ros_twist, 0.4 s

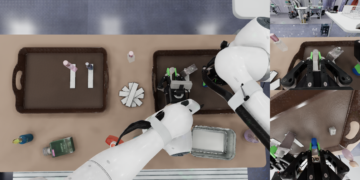R 577 -323 41, -32 12 -94, -34 -94 0, 24. L 625 -163 43, 91 0 -42, 0 -100 -1, 25. Camera 465 13 854, 10 -3 -99, 0 -100 3

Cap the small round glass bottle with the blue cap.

right_twist: {linear: {x: 0.010, y: 0.027, z: 0.079}, angular: {x: 0.00, y: -0.01, z: -0.02}}
right_gripper: {position: 0.000}
left_twist: {linear: {x: 0.000, y: 0.000, z: -0.001}, angular: {x: 0.00, y: 0.00, z: -0.01}}
left_gripper: {position: 0.000}
